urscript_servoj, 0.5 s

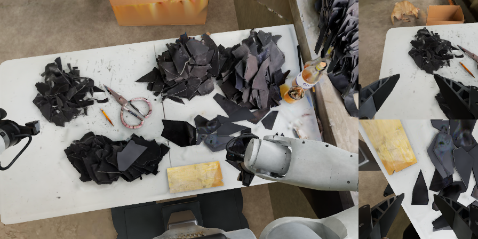R joints 22 -12 -62 -136 59 58 0, 194 -244 59, 0 1 -100, 91 -42 -1, 66. L joints -26 0 43 -97 -90 41 4, 431 453 144, 49 -4 -87, -9 -100 0, 78. Camera 158 -10 987, 24 -4 -97, -16 -99 0
servoj([0.3778, -0.2101, -1.0871, -2.3819, 1.0233, 1.0145, 0.0016]) # right
rq_move(45) # right
servoj([-0.4455, -0.0072, 0.7570, -1.6971, -1.5719, 0.7165, 0.0733]) # left
rq_move(4) # left

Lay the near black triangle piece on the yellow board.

servoj([0.3052, -0.2691, -1.1541, -2.2922, 0.9738, 0.8883, -0.0276]) # right
rq_move(40) # right
rq_move(3) # left
